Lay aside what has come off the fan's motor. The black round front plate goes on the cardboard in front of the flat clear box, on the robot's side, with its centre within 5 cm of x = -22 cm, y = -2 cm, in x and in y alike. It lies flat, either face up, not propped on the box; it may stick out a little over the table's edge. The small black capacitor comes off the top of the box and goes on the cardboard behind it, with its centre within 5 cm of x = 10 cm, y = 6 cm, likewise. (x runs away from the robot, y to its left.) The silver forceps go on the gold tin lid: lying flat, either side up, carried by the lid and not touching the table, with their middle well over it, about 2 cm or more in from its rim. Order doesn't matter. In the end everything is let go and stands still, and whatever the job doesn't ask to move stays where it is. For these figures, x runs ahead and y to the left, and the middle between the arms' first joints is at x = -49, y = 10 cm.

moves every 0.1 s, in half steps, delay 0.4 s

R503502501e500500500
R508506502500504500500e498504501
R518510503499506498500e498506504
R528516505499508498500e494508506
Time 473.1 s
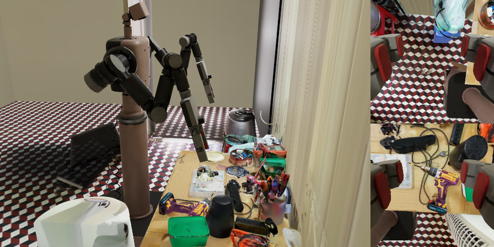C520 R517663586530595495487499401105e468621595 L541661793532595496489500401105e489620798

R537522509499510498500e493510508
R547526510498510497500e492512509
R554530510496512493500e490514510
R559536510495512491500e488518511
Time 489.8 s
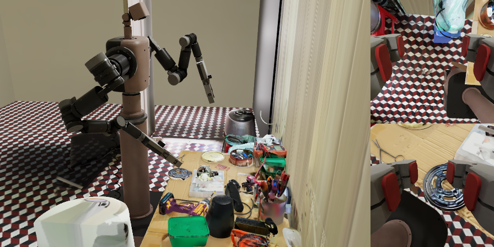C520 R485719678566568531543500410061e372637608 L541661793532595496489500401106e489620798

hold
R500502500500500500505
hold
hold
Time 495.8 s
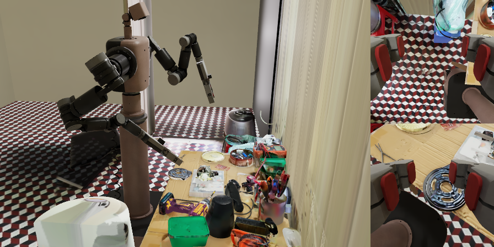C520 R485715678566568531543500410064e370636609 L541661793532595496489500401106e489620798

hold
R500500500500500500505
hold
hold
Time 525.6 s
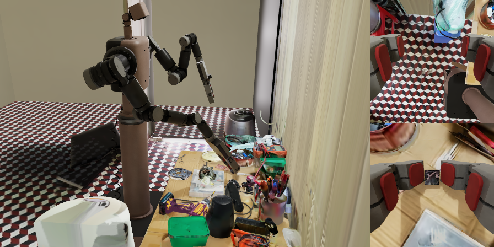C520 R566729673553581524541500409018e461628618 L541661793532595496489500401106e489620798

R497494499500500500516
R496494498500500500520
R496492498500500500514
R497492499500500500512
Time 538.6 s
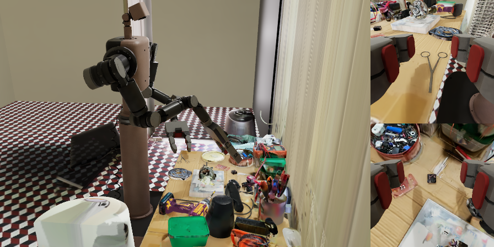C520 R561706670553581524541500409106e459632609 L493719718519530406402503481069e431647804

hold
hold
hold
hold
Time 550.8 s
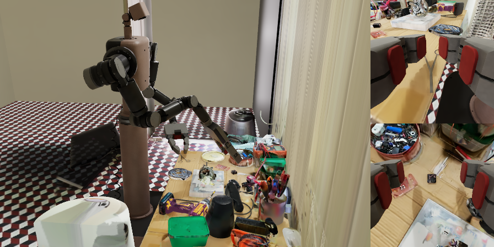C520 R561706670553581524541500409106e459632609 L492722719520528406402503480032e434647805

L500510504
L501508502
L501506502500498500505
L501506502500498500507
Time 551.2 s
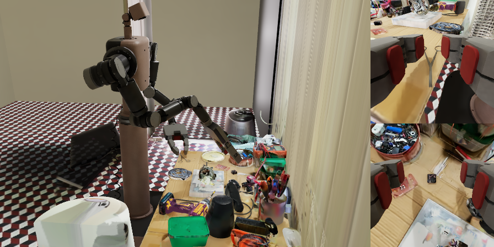C520 R561706670553581524541500409106e459632609 L492724720522528407403503478036e435647806

L500506500
L500506500
L500506500500500500508e520498507
L501504502
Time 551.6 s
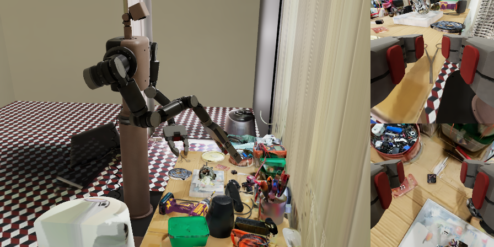C520 R561706670553581524541500409106e459632609 L492726720523528407403503477034e437647806

L501504502
L500504500500502500508e518498503
L500504500
L503504501
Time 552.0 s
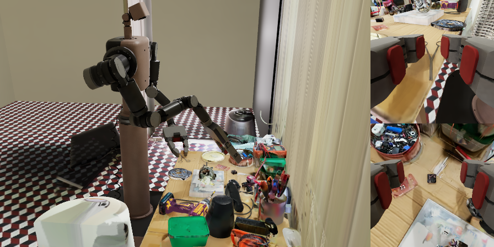C520 R561706670553581524541500409106e459632609 L492727720524528407403503476031e439647807

L501504502500500500505
L500504500500500500506
hold
L501502502
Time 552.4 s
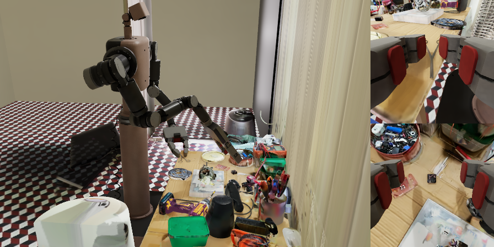C520 R561706670553581524541500409106e459632609 L492728720523528407403503477030e442646808

L501504502500500500509
L502506499
hold
hold
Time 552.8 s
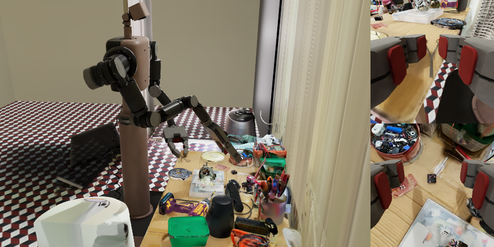C520 R561706670553581524541500409106e459632609 L492728720523528407403503477032e445646808

hold
hold
Le490502499
Le489502497
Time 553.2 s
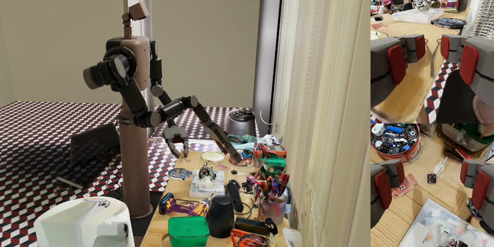C520 R561706670553581524541500409106e459632609 L492729720523527407403503477033e448645809

Le490502494
Le490502494
Le490502494
Le490502494
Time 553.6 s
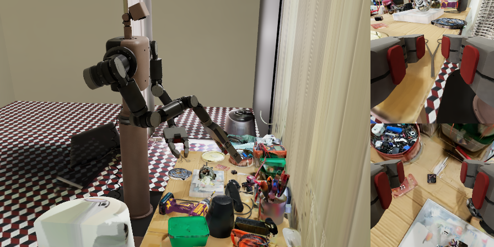C520 R561706670553581524541500409106e459632609 L492729720523527407403503477034e449645810

L501500502500500500494
L500502500500500500494
L499502498500500500494
L500502500500500500493
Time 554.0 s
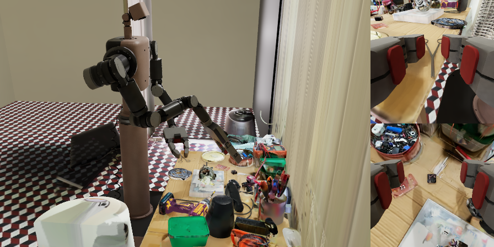C520 R561706670553581524541500409106e459632609 L492729720523527407403503477034e449645810

L500502500500500500496
L501500497499500498493
hold
L500500500500500500509
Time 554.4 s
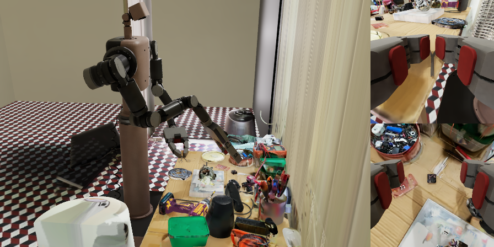C520 R561706670553581524541500409106e459632609 L493729720524528407403503476017e450645810

hold
L502500499500500500505
hold
hold
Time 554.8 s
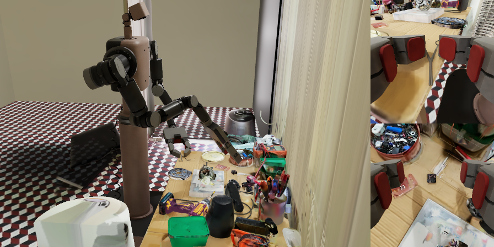C520 R561706670553581524541500409106e459632609 L493729720524528407403503476010e450644810

hold
hold
L500496500
L500492500
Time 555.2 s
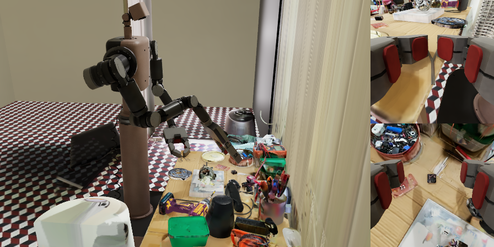C520 R561706670553581524541500409106e459632609 L493729720524528407403504476009e450645810

L503482498
L506476499
L506474499
L508480498
L511480496
L517480497
